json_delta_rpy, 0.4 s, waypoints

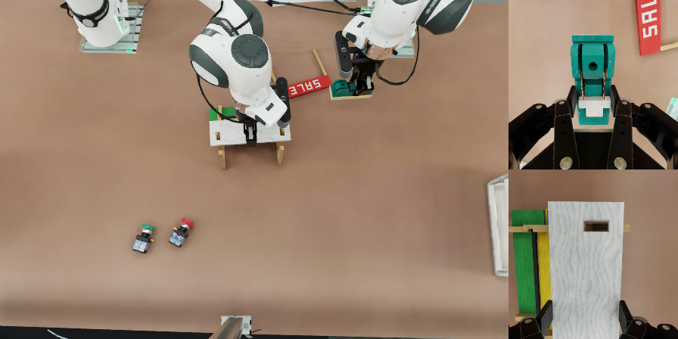R 467 20 171, -4 -1 -100, 100 7 -4, 74. L 323 331 173, 1 -1 -100, -100 -8 -1, 45. Camera 891 38 1033, -34 -1 -94, -1 100 0

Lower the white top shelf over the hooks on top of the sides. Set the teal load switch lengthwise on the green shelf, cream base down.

{"right": {"position": {"x": 5.8, "y": -1.6, "z": -3.8}, "rotation": {"roll": 0.3, "pitch": -1.3, "yaw": 0.1}, "grip": 0.38}, "left": {"position": {"x": 0.6, "y": -0.6, "z": 1.0}, "rotation": {"roll": 0.0, "pitch": -0.2, "yaw": 0.1}, "grip": 0.06}}
